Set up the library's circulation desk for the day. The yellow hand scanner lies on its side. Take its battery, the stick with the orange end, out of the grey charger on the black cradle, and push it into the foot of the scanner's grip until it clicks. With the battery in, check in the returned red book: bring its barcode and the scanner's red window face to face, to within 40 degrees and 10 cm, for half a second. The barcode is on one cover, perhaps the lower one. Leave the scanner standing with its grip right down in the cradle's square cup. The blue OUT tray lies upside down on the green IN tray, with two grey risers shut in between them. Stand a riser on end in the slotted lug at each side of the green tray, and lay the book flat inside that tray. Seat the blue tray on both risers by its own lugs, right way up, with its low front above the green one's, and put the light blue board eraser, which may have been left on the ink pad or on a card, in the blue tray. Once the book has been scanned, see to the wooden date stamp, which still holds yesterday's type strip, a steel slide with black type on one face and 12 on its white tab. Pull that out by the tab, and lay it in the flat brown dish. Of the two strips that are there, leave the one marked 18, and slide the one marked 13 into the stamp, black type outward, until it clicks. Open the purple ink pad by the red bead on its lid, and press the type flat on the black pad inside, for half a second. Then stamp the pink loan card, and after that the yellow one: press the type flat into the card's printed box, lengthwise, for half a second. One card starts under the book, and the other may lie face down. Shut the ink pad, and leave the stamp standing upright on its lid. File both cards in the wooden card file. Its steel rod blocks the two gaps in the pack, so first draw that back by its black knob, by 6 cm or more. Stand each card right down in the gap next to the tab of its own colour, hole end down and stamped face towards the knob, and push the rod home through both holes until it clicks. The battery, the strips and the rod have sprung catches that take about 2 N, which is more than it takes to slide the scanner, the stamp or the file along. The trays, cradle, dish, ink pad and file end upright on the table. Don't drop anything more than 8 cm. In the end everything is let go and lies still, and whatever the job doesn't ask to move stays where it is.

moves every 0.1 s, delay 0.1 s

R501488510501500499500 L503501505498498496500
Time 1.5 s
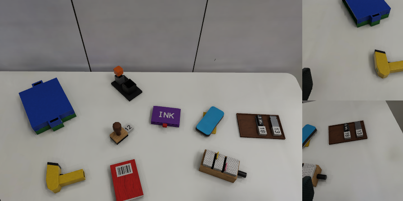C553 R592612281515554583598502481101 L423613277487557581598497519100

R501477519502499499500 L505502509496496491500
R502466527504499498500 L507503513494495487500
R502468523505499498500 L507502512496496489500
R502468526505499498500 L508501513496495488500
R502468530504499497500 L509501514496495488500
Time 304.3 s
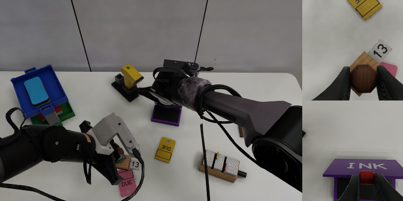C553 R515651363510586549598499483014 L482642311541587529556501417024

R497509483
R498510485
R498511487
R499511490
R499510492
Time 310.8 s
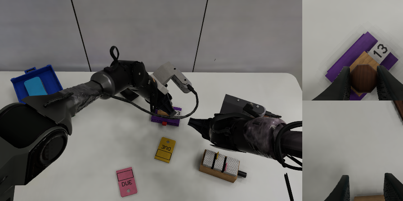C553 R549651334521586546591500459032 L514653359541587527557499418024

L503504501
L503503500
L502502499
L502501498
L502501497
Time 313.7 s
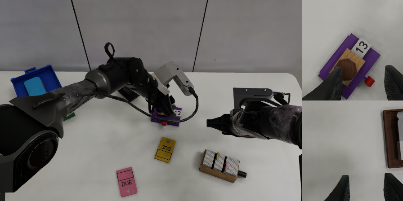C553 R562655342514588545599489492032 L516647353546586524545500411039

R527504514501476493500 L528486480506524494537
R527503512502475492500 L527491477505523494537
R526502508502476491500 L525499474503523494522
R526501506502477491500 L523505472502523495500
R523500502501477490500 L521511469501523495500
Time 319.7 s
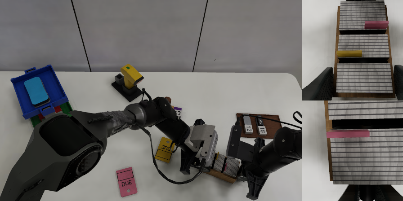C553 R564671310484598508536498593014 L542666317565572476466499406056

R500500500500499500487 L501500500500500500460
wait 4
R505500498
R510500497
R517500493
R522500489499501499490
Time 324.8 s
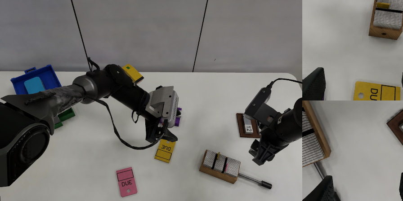C553 R572648324495597522567486573064 L517646335570571490486501401074

R473496515500517501500 L464481512499493500500
R473497513501517501500 L465482510499493500500
R472499512501517501500 L464481508499493500500
R471500510502518501500 L463481507499492501500
R472501509502517501500 L465482506499493501500
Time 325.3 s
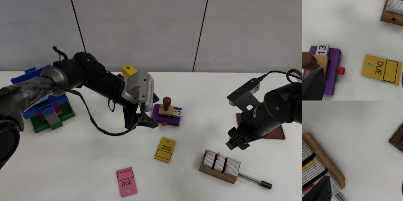C553 R561646330500597524582486555066 L502638340570571499498500400074

R467502508503519501500 L477489503499496501500
R462503508503521501500 L489495499
R471503506502516501500 L497499496
R470503504504517501500 L499500495
R465504502505518502500 L499500496
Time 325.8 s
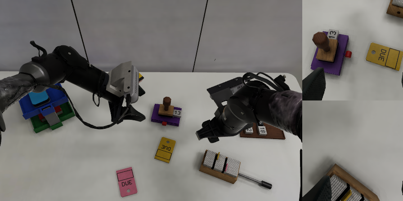C553 R548647333506596527594485532066 L495635342570572503504500400074

R471504501504515502500 L500500496
R468506499505516502500 L500500497
R465508497506517502500
R470507497505515502500
R468509494506515503500
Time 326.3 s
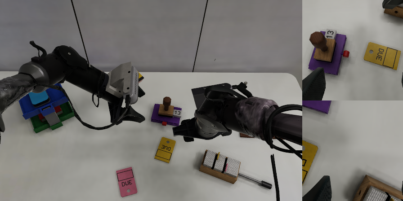C553 R535649332510594532599486509066 L495635342570572502503499400074

R466511492506515503500
R470511493506514502500
R469514489507514502500
R469516487507514503500
R469516487508515503500
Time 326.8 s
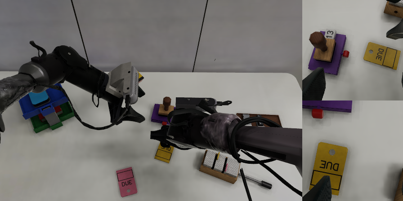C553 R523653329514591538599490488066 L495635341570572502503499400074

R474515488507512503500
R480513489506509502500
R484512491505507502500
R487510492504506501500
R489508494504505501500
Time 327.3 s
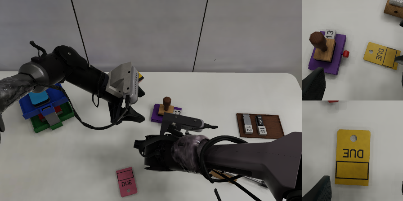C553 R514659324516589543596496473066 L495635341570572502503499400074

R491507495503503500500
R492506496503502500500
R493506496502502500500
R493506495502503500500
R494505495502503499500
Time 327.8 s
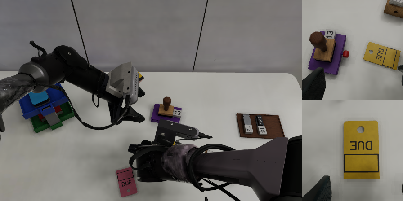C553 R510661322517587546595499468066 L495635341570572502503499400074

R496504497
R498503498
R499502499
hold
hold
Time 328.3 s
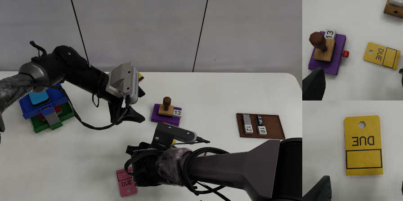C553 R509662321518587546594499465066 L495635341570572502503499400074

R501509504
R503515508
R503514508
R501515508
R501514507
R501514506
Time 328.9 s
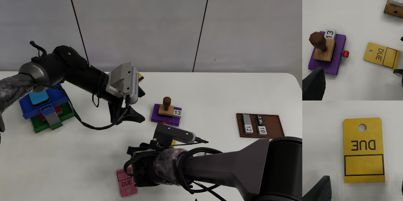C553 R510666323519586547594498466066 L495635341570572502503499400074

R501512504
R501511503
R502511503
R502512503
R503513503
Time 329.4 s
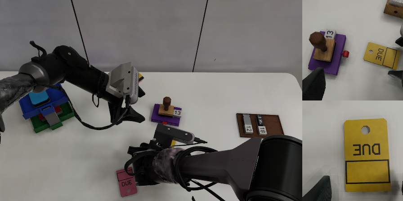C553 R510669325519586547594498466066 L495635341570572502503499400074

R503511502
R502508501
R502505500
R502504499
R502504499
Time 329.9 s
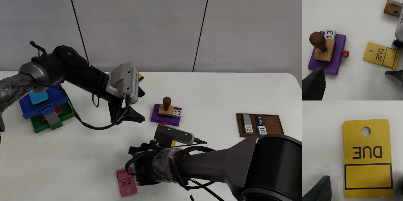C553 R510671326519586547594498466066 L495635341570572502503499400074

R502504499499499500474
R501503500500500500474
R501502500500500500486
R501502500500500500495
R501502500500500500495
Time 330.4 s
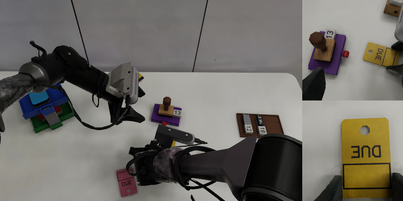C553 R510672326518586547594498466045 L495635341570572502503499400074

R501501499500500500495
R500501499499500500505
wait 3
R500486499
R500471498
R505458494494500502500
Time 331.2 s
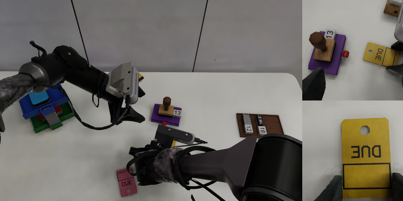C553 R511671326518587547594498467045 L495635341570572502503499400074

R510447491490499504500
R514450487485501508500
R516457483481502510500
R516467481480504512500
R516473479480505513500
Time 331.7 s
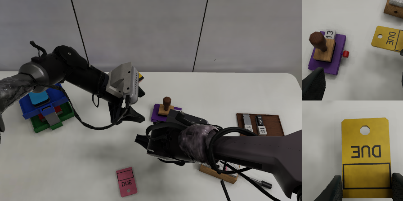C553 R514656322510595530594502465045 L495635341570572502503499400074

R514478480482508515500
R513480480483509515500
R511481483485511516500
R509482485486512516500
R508482487488514516500
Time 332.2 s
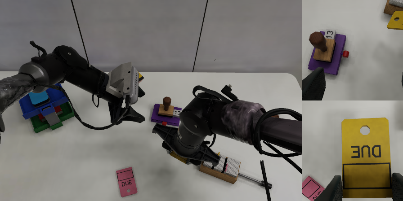C553 R520649316492599507586510450045 L495635341570572502503499400074

R507482489489515516500
R505482491490516516500
R504482494490516516500
R504482496491517516500
R504482498492517515500
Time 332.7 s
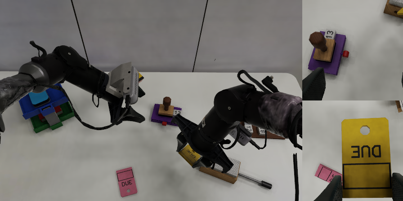C553 R525644313472596496568517429045 L495635341570572502503499400074

R504483499493518515500
R504484501493518515500
R505485502494519514500
R505485504494519514500
R506486505494520513500
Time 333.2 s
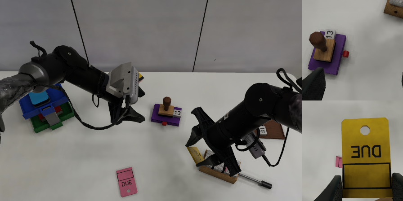C553 R528641313454589495542517411045 L495635341570572502503499400074

R506487506494521513500
R507488507495521512500
R508488508495521512500
R509489509494522512500
R509490509494522512500
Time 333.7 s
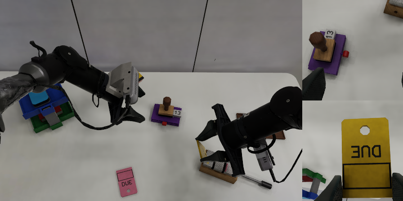C553 R533639315441581502512512401045 L495635341570572502503499400074

R510491509494522511500
R510492509494522511500
R512493509493523511500
R512494508493522510500
R507493506496515508500
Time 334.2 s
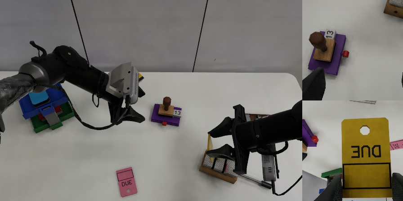C553 R538638318434574514479501402045 L495635341570572502503499400074

R503496505498510506500
R500499504500506504500
R500501503500504503500
R500502503500503503500
R500503503500503503500
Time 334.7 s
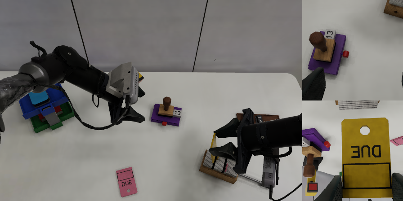C553 R541640319433571520466495406045 L495635341570572502503499400074

R500505502500503503500
R499503502
R498500502
R498497502
R498497501
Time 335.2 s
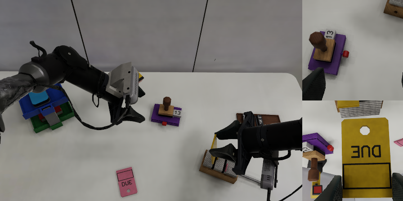C553 R542642320433570522463494407045 L495635341570572502503499400074

R497497501
R497497501
R498498500
R498498500
R498498500
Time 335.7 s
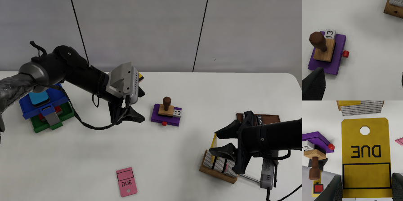C553 R541642320432570523463494407045 L495635341570572502503499400074

R498499500
R498499500
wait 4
R500502500
R500505500
R500506499
R501508499
R501511498
R501512497
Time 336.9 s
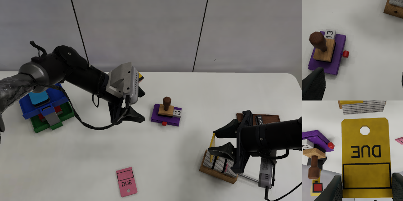C553 R541642321431569523464495407045 L495635341570572502503499400074

R503511496498500499500
R506510497
R508509496
R509507495
R508508495
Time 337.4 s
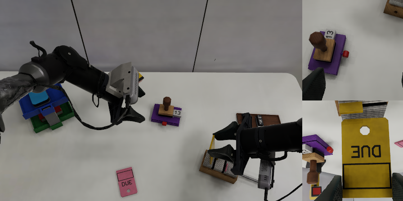C553 R541645321431569522464494407045 L495635341570572502503499400074

R505508495
R501508495
R499507495
R497506497
R497505497
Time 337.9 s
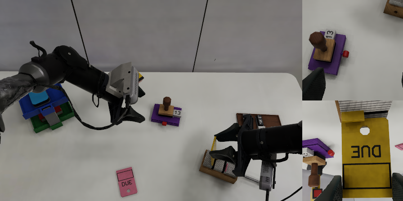C553 R542646320431569522464494407045 L495635341570572502503499400074

R501505498499501503500
R506505499499502506500
R509505497498502510500
R510504495498502512500
R507505495498501509500
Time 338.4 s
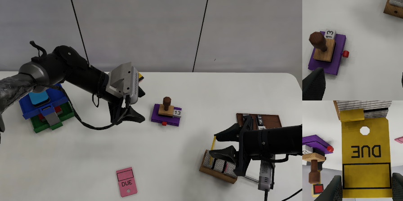C553 R542646321425563522464490407045 L495635341570572502503499400074

R507505494498501509500
R508506494497501510500
R507506494497501507500
R506507494497501506500
R506509494497501505500
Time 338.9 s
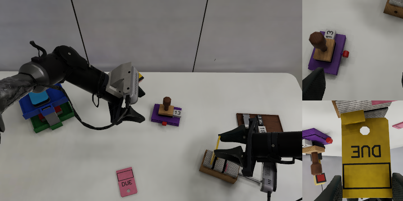C553 R545646321418552523465485408045 L495635341570572502503499400074

R505512494497501503500
R503515494
R503516495497501499500
R500500500500500500500
R500500500500500500500
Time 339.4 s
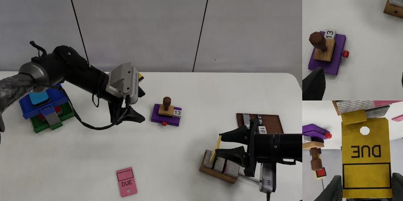C553 R545645321414546523466484407045 L495635341570572502503499400074

R500502499
R501502499
R502501498499501497500
R503499496498501496500
R505500495497502495500
R507501493497502494500
R506502493498501495500
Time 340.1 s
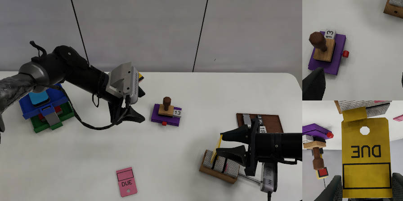C553 R546645321415548524464483408045 L495635341570572502503499400074

R504503494498500496500
R503504494498500497500
R503504495
R503503496
R502503496
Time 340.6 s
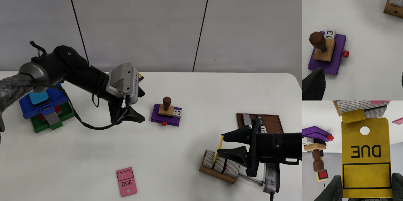C553 R546645321417550524464484408045 L495635341570572502503499400074

R502503496
R501502497
R501501498
hold
hold
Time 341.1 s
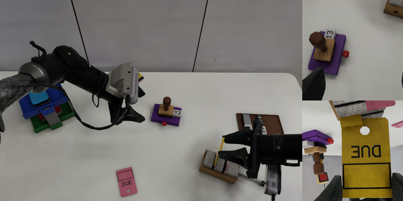C553 R547645319418552523464483408045 L495635341570572502503499400074

hold
R500501500
R500502500
R499502500
R499503500
R499503500
R498504501
R498504501
R498504501
R499506502
R499507502
R500508501
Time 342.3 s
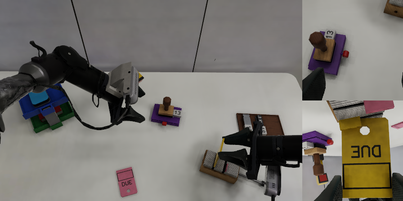C553 R547646319418552523464484408045 L495635341570572502503499400074

R500509501
R499507501
R499505502
R500504502
R499503502
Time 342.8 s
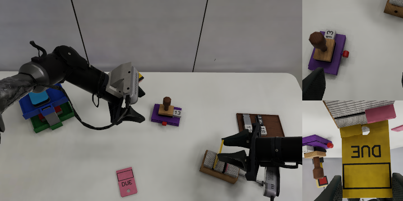C553 R547648319418552523464484408045 L495635341570572502503499400074

R499503502
R499503501
R499502501
hold
hold
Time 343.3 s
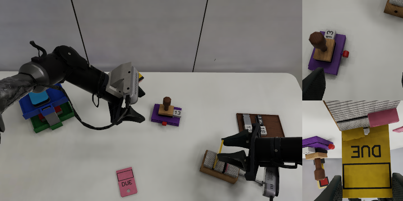C553 R547649319418552524463483408045 L495635341570572502503499400074

hold
hold
R500501500502500500500
R501504500504500500500
R500505498506500499500
R498506497508500498500
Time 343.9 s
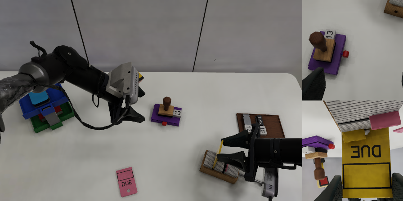C553 R547649319418551525464486408045 L495635341570572502503499400074

R498507497508500497500
R499508498508500497500
R500505499506500498500
R499506499504500498500
R499507499503500498500
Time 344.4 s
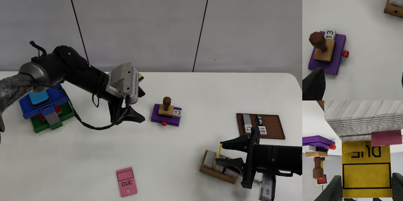C553 R546652318419551530463495407045 L495635341570572502503499400074

R500506500
R500506500
R500507500
R500507500
R500507500
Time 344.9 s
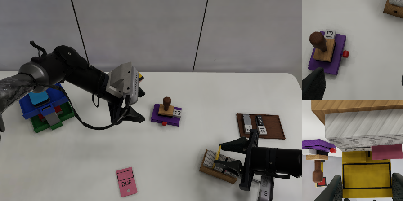C553 R546655318420551531463498407045 L495635341570572502503499400074

R500508500501500500500
R500506500
R500504500
R500502499
hold
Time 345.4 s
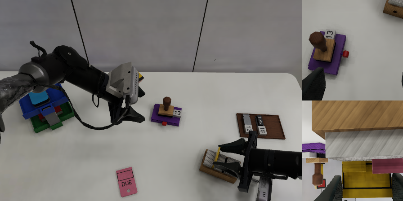C553 R546657318420551531463499407046 L495635341570572502503499400074

hold
hold
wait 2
R500500499 L501506493494496503500
L502512485488492506500
R501500500500500500517 L501516481483489509500
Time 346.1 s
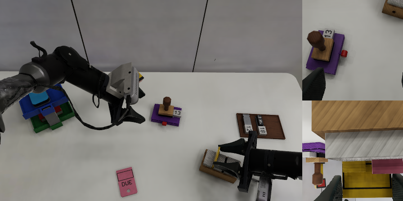C553 R546657318420551531463499407046 L495635340569573500505496400074

R501500500500500500517 L500518481483487510500
R512492494500500500510 L498517484484486510500
R524484490 L498515485486486510500
R525482489 L498512489489489508500
R514485491 L498512489490489509500
